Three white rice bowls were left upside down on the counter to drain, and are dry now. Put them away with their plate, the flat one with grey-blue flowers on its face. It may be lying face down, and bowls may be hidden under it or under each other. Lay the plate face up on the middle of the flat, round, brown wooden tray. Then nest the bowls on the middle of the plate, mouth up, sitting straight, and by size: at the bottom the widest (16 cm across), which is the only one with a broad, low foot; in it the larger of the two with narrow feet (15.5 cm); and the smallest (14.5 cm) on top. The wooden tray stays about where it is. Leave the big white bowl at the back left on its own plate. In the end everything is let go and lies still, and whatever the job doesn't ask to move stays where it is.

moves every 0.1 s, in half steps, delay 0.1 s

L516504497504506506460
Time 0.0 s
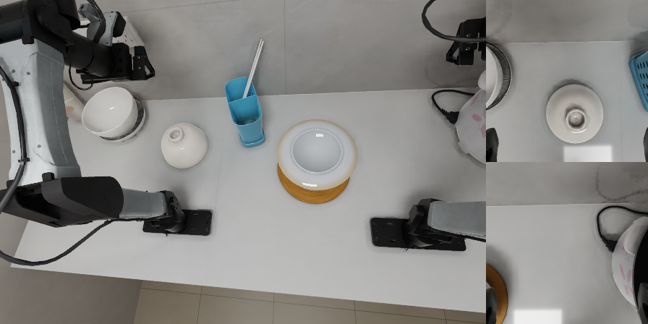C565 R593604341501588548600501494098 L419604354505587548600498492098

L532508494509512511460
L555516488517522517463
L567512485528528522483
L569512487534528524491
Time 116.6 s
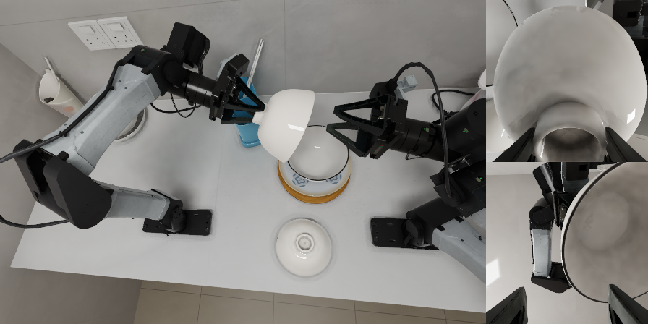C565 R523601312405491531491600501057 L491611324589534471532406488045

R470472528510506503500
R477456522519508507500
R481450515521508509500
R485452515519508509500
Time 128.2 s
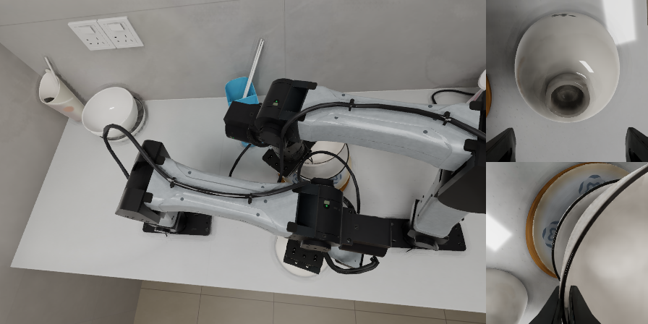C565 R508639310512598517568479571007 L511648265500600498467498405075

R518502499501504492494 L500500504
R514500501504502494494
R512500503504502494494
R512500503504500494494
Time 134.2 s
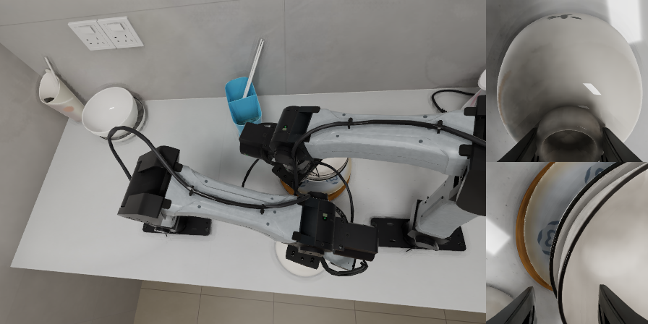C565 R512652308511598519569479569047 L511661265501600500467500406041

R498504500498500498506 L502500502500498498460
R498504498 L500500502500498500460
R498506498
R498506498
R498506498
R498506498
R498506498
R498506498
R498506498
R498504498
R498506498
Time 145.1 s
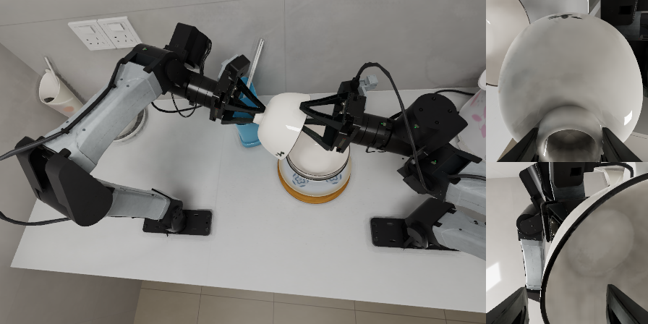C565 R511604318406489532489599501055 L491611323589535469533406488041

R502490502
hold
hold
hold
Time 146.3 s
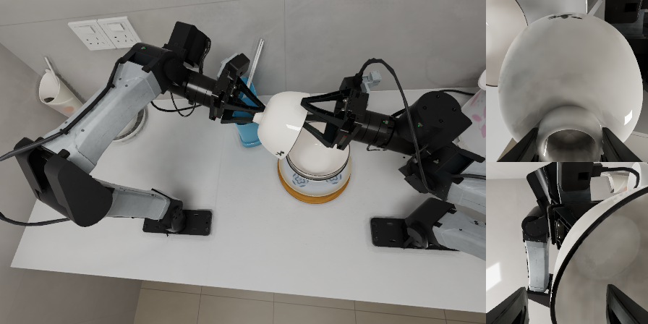C565 R512602318406488533489599504055 L491610323589535469532406488041

hold
R500502500500500500460
R500502500500500500460
R500502500500498500463
R500502500500500500483
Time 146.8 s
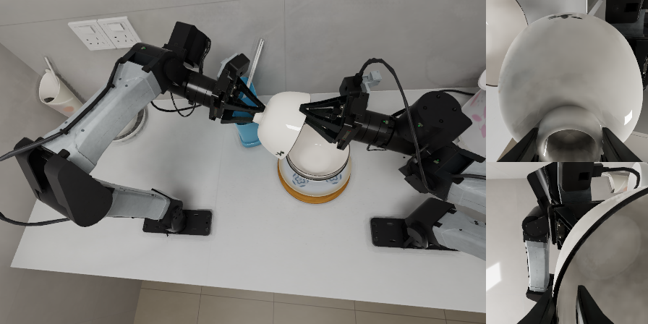C565 R512601318407488533488599504011 L491610323589535469533406488041

R498510500498498498494
R498512500496498498494
R498512500496498498494
R498512500
R498512500
R498512500
R498512500
R498512500
R498512502
R498510502
R498510500
R500508498
R500508498
R498508498
R498510498
R498510500
R498510500 L502500500500500498525
R498510500 L502500500500500498525
R498508500 L502502500500500500523
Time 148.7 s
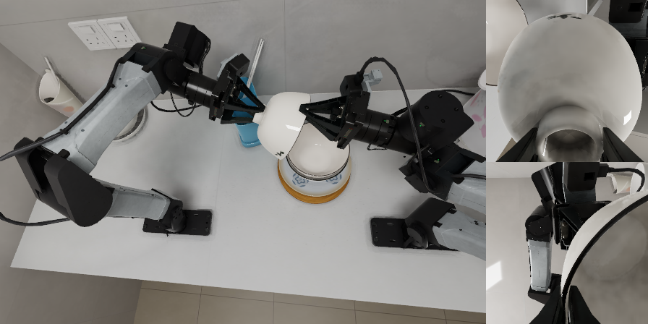C565 R511601318406488533489599504006 L491610323589534469531406488053

R502500498 L498510500
L498510500
R502500496 L498510500
R500500496 L498510500
R509498489502498500494 L498510500
R521498484504498500494 L498510500
R522478472520496493494 L486506503498498506500
R519458463535492488494 L476506508498498506500
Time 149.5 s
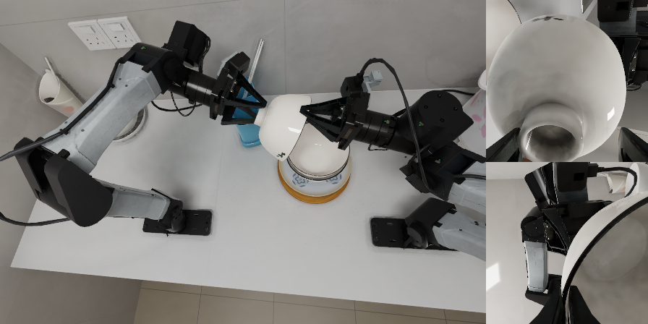C565 R513602318406489533490599504006 L491609323589532469530405487065

R505456462543490479494 L461502521504498506500
R495442464550488476494 L452508525507498508500
R492438467554488472494 L450510532517500507500
R488448469554486470494 L454508531524502502500
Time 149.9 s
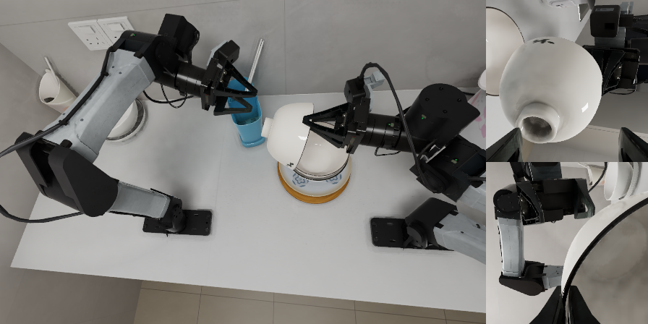C565 R513604314404502528506599511006 L487606329591531474527406482065

R484464471550484464494 L456506533530504500500
R484480477545484461494 L456506535532506500500
R487486481543486461494 L467512518520506503500
R489484485543486461494 L480516499508506505500
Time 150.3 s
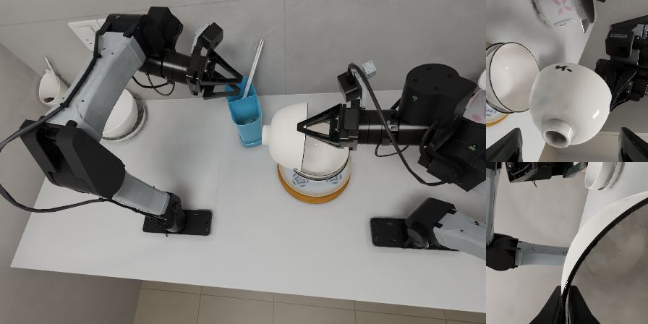C565 R510604310404520520525593526006 L481603338593532481523410464065

R491482489546486463494 L491520483497506508500
R493482492546484463494 L493518482493504509500
R496484496544484463494 L493518484491502511500
R498486498542484463494 L495518486491502511500
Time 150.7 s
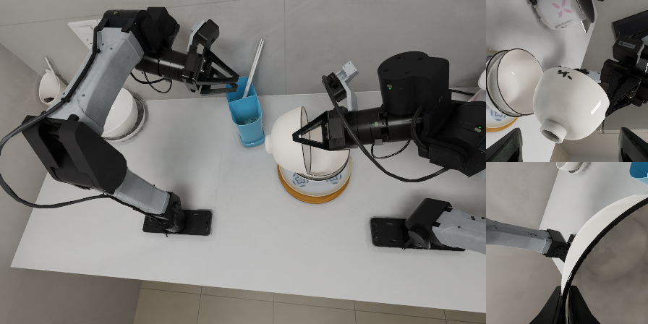C565 R508608308410542515544581539006 L480603339593532481521411459065

R500488500542482463494 L495518486489502511500
R502488500541482461494 L495518486489502511500
R504488504539482461494 L495518486489502511500
R504490506537482461494 L495520488489500511500
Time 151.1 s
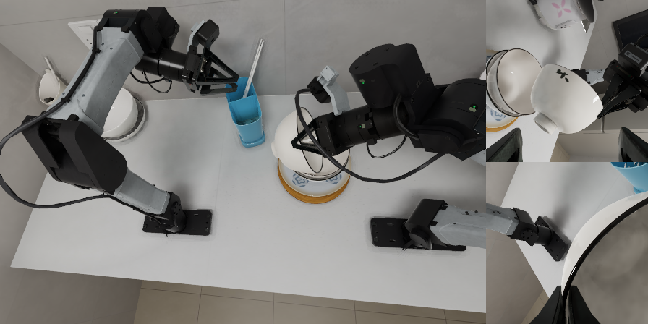C565 R508612306422561512558563552006 L480603339593531480521411459065

R509492507535482461494 L495520488489500511500
R511494507535480461494 L495520488491500509500
R513494509533480462494 L495520488491500511500
R515494511533480462494 L495520488491500511500
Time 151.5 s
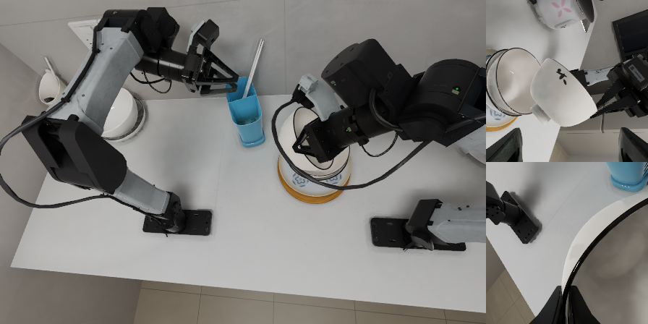C565 R508615305438577512565542563006 L480603339593531480521411459065

R517496513533480460494 L495520488491502509500
R519498513531480458494 L495520488491500509500
R521498515531480458494 L495520488491500511500
R523500516531480456494 L495520490491500511500
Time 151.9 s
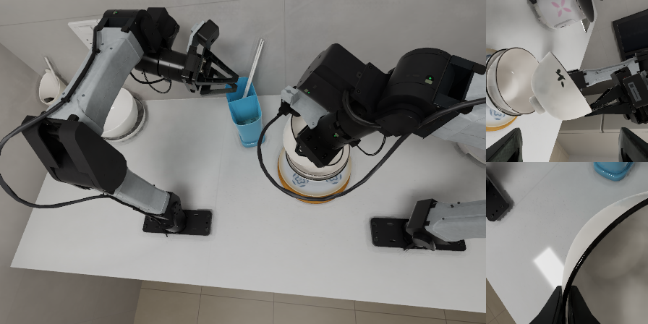C565 R510618305455588513564521574006 L480603338593531480521411459065

R525502518529480456494 L495520490491500509500
R529502518529480454494 L495520490491500511500
R532506522529482452494 L495520490491500509500
R536508522527482450494 L495520490491500511500
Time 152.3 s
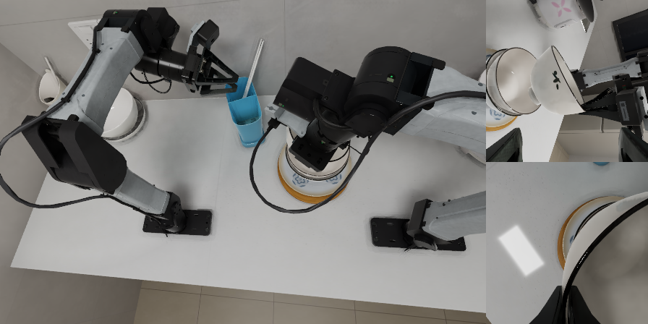C565 R511621305475595517558501581006 L480603338593531480521411459065

R536514524527482450494 L495520490491500511500
R538516523526482448494 L495520490491500509500
R534524522521486456494 L495520490491500509500
R528526522518490465494 L495520490491500511500
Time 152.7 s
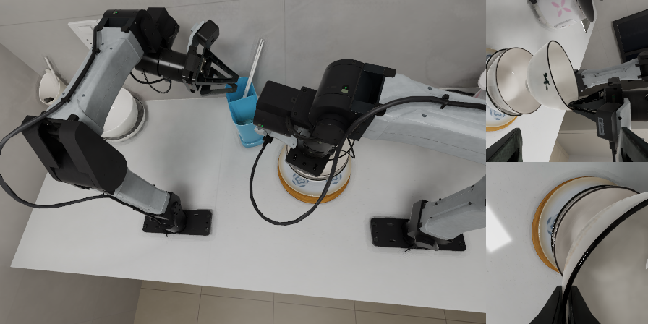C565 R514626306495598521548484586006 L480603338593531480521411459065

R526526522514494473494 L495520490491500511500
R523526518514496477494 L495520490491500509500
R521524517513496479494 L495520490491500509500
R517518517513496481494 L495520490491500511500
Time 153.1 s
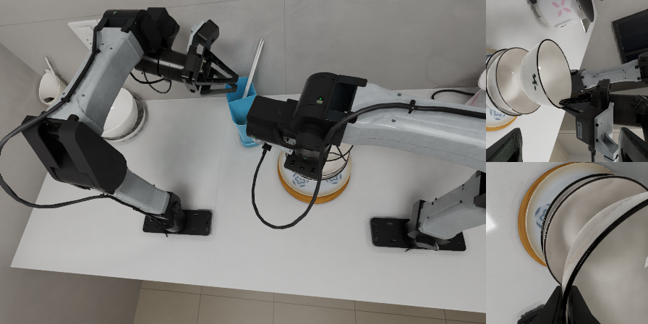C565 R515632307505597522544478587006 L480603338593531480521411459065

R515512517513496485494 L495520490491500511500
R515506513511496487494 L495520490491500509500
R515502509509496489494 L495520490491500509500
R512500503505496492494 L495520490491500511500
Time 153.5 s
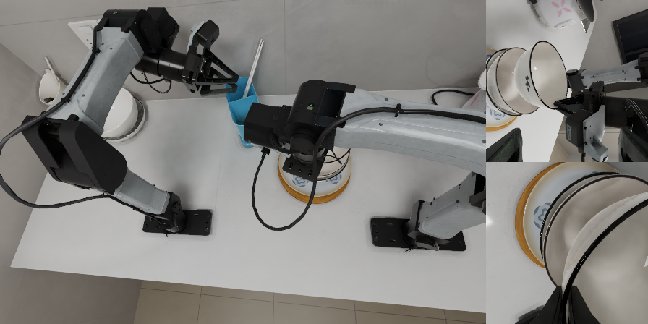C565 R515634307507597522543477587006 L480603338593531480521411459065

R512500497501496492494 L495520490491500511500
R512502495499498492494 L495520490491500509500
R514502497499498492494 L495520490491500509500
R514500499501498492494 L495520490491500511500
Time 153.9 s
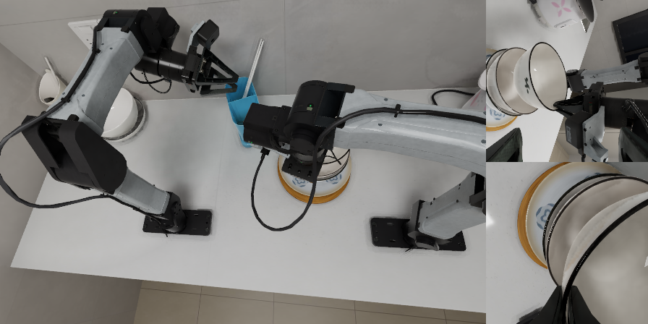C565 R514635306506597521543478588006 L480603338593531480521411459065

R516498501503498492494 L495520490491500511500
R516498503503498492494 L495520490491500509500
R516498503503498492494 L495520490491500509500
R516498503503498492494 L495520490491500511500
R516498503505498492494 L495520490491500511500
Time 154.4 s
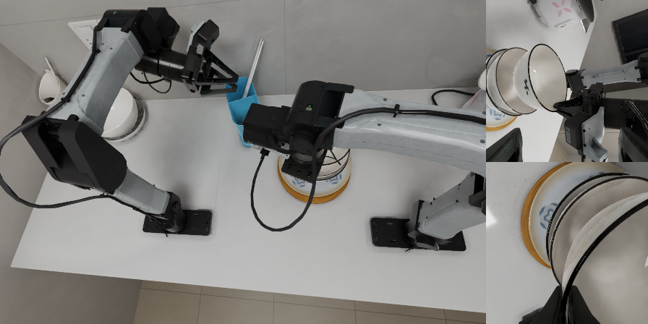C565 R514635306506598520543479588006 L480603338593531480521411459065

R516498503505498492494 L495520490491500511500
R516498505505498492494 L495520490491500511500
R516498505505498492494 L495520490491500509500
R516498505505498492494 L495520490491500509500
R516498503505498492494 L495516492491500509500
R516498505505498492494 L495514492493500509500
